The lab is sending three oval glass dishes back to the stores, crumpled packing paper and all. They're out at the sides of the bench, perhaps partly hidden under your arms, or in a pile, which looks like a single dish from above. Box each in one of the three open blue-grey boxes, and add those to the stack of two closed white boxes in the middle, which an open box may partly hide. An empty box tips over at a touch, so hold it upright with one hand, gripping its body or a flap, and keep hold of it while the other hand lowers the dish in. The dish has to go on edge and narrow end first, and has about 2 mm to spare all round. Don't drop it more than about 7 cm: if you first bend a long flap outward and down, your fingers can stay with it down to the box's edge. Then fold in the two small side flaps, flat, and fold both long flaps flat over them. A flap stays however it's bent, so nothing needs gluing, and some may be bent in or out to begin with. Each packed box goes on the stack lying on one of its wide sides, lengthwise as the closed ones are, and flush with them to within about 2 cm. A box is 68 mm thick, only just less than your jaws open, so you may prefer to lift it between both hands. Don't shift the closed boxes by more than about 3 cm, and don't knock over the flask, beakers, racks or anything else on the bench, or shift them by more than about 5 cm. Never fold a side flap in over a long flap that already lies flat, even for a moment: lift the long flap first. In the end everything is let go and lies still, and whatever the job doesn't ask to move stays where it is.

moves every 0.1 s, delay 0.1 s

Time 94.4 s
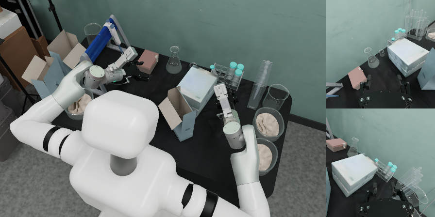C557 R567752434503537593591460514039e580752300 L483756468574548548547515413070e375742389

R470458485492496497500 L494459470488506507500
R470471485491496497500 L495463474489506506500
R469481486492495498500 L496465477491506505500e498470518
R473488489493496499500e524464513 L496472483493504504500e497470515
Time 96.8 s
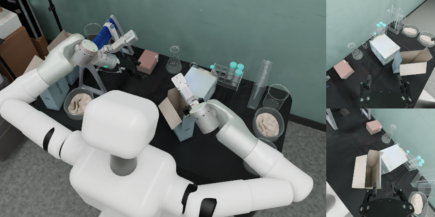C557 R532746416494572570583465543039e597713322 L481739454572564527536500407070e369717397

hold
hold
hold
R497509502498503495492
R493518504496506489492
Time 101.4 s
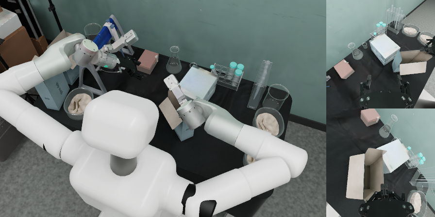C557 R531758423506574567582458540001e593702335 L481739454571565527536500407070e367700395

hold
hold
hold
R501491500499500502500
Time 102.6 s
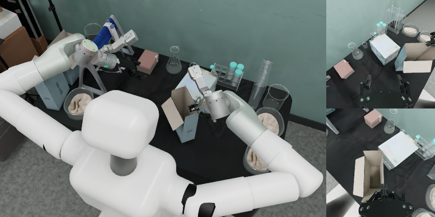C557 R539752419478581554594503534001e598701318 L481739454571565527536500407070e367699395

R518500495495506517500
R518502494494507517500
R517502493494506518500
R516502494496505515500 L512500492500501502460
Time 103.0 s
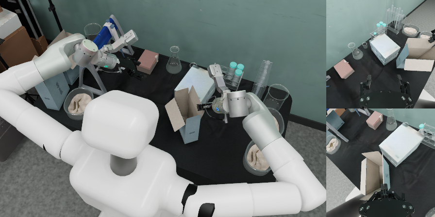C557 R543752416462578550592527528001e599702312 L481739454571565527536500407070e368699396

R514504495496505512500 L525500483499503504460
R510504495497504511500e500498488 L531500477499505505460
R510503495497504512500e500498488 L531499479500505505461
R512503495497505512500 L531499478499505506473
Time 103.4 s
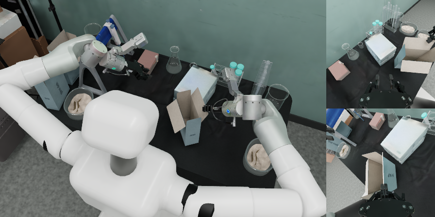C557 R546753414451572548587545522001e599704306 L491739447568569524534500406011e374696402

R511503495497505511499 L531499478499505506490
R509505494497504512500 L531499479500505505500
R509505494497504513500 L531499479500505505500
R511506494497505511500 L530499480499505505500
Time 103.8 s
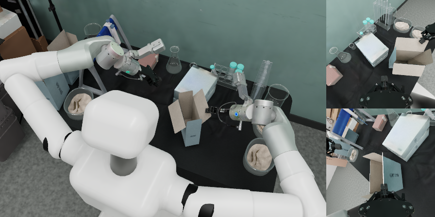C557 R548754412440564548578561516001e599705303 L503740439563575519528501404000e385691410

R509507495497504509500 L530499480499505505500
R508508495497503508500 L531499480499504505500e536478513
R507509496498502507500 L530499480500504505500e536476510
R508509498499502504500 L529500481500504506500
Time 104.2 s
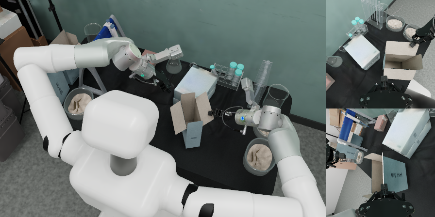C557 R551756410434558549570571511001e599706301 L516740430558580513522500403000e400683417

R509510499 L530500480499504506500
R509509500 L528500482500504505500
R506506500 L517500488500503503500
R506504500 L514501490500503503500
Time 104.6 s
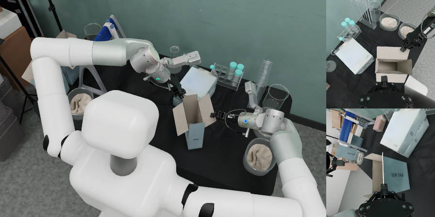C557 R553759411435557549570571510001e599707301 L524740424554583510518500402000e411678418

R505503500 L514500491500502503500e520485497
R506504500 L514500490500502502500e519483496
R504504500 L511500493500502502500
R504504500 L509500494
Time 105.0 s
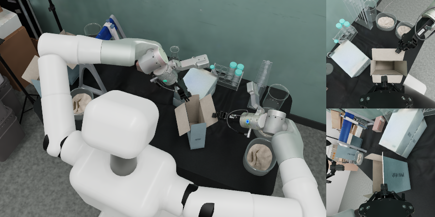C557 R555759411434557550569571510001e599707301 L530740421552585509516500401000e418674418

R503504500 L508500494
R503504500e500495502 L507501495500501502500
R503504499e500495502 L507501495e511490496
R504503499 L506500495e510490495
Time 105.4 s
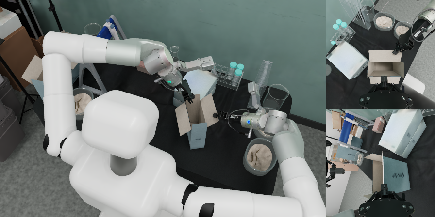C557 R556759411434557550569572510001e599706301 L532740419550586508515500401000e422672417

R503503499 L505500496500501501500
R502503499 L503500497
R501503498 L501500498
R500503498
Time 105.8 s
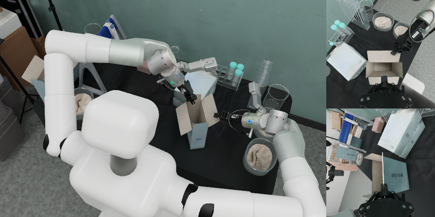C557 R557760411434557550569571510001e599706301 L533740418550586508515500401000e423671416

R501503498
R501503498
R500503499
R500502499
R500502499
R500502499
R500502499
R500502499
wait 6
R501502499 L486505502501502502535
R503502500 L472510505501503503535
R504502500 L465512507500503503527
R502502500 L475510504500501503508
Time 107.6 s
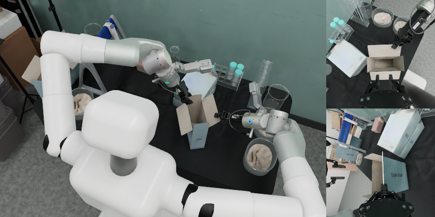C557 R558760411435557550570571510001e599706302 L524742420547588507511502401034e417671416

R501501500 L475510503500501503500e483495494
R502501500 L469511504500503503500e478495493
R503501500 L464512509501503504500
R503501500 L475509505501501503500
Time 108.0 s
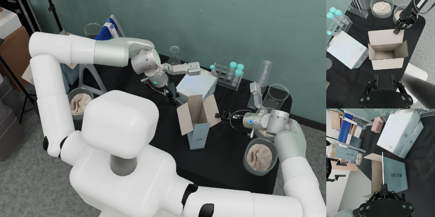C557 R558760411435557550570571510001e599706302 L513746421543590505506503400035e409672415

R502501500 L476509503500501502500
L469510505501503503500e478498491
L464512506500502504500e476496489
L476508505
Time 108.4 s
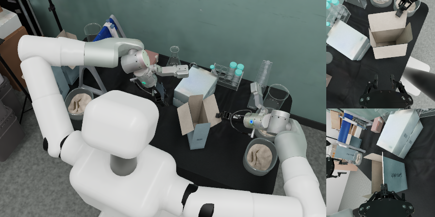C557 R559760411435557550570571510001e599706302 L502750423539592505503504400035e401673413

L476508504500502502500
L469511504501503503500
L464512505501502504500e478498487
Re500495502 L476508503500502503500e487493488
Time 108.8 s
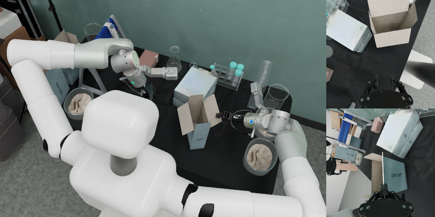C557 R559760411434557549569571510001e599705302 L490755425535594504499505400035e393674409

Re500494502 L476508505501502502500
L470510505501502503500
L465512504500502503500
L477508503
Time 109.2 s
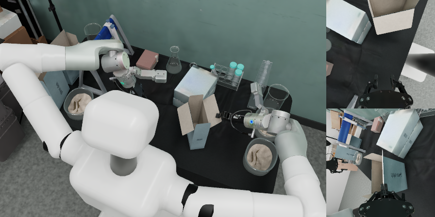C557 R559760411434557549569571510001e599704302 L479758427531595505495507400035e387674405

L477509503500502502500
L470511504500503504500
L466512504500502504500
L477508502e481520493
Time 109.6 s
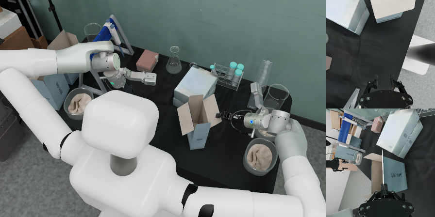C557 R559760411434557549569571510001e599704302 L468762429526596504491507401035e380679401

L477508502500502501500e480525492
L472510503500503502500
L467513503499502503500
L478508502
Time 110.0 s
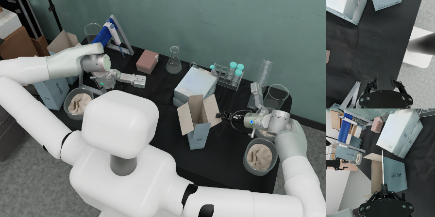C557 R559760411434557549569571510001e599704302 L456766431523597504487507401035e372686397

L478508502500502502500e485524489
L471510504501503503500e482530486
L468513503500502502500
L479509501
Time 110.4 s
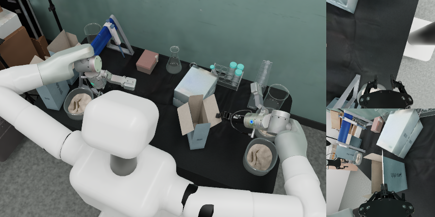C557 R559760411434557549569571510001e599704302 L444770433518598504483507402035e365696391

L479509501500502501500
L471510504500503503500
L467512504500502503500
L478508504
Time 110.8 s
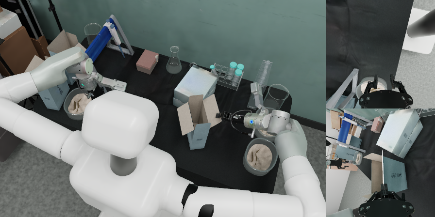C557 R559760411434557549569571510001e599704302 L433773435514599505479508403035e362702386

L479509502500501501500
Re500494502 L471511504500503503500
Re500494502 L465514504499503504500
L473512501499502503500
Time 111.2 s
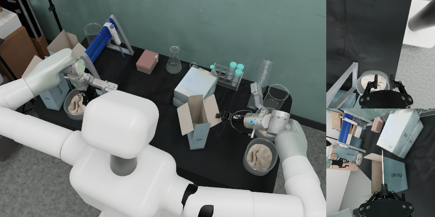C557 R559760411434557549569572510001e599703302 L423776437512599505474508404035e359706380

L472512500499501503500
L468512503500502503500
L465513504500502504500
L475509503500501503500
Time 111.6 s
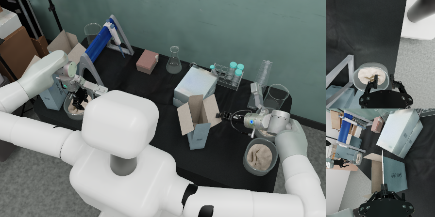C557 R559760411434557549569571510001e599703302 L410781438507600505471507405035e357706375

L480507502500501502500
L480507502501501502500
L481507502501501502500
L485506501
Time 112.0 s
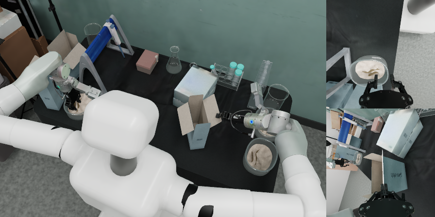C557 R559760411434557549569571510001e599703302 L404783440504600506468507405035e356706372

L488505501e499493498
L490504500500500501500e500491499
L490504500
L491504500499501502500
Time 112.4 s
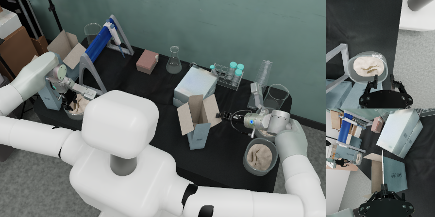C557 R559760411434557549569571510001e599703302 L400785440504600506468507405035e356705371

L492503501
L493503501
L495502501
L497501500
